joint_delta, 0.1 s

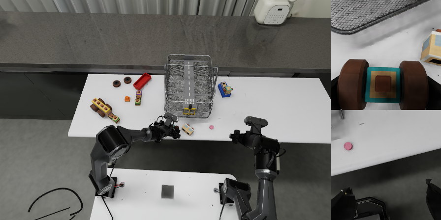R joints -12 48 -44 2 61 0, 197 -328 199, 49 -8 -87, -19 -98 -2, 80. L joints -49 110 -53 77 12 -94, 314 -6 27, 53 -29 -80, -48 -88 0, 75. Camera -130 -2 938, 52 3 -85, 5 -100 -1

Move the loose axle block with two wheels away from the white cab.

R499521501479443502499 L562435557547479497486
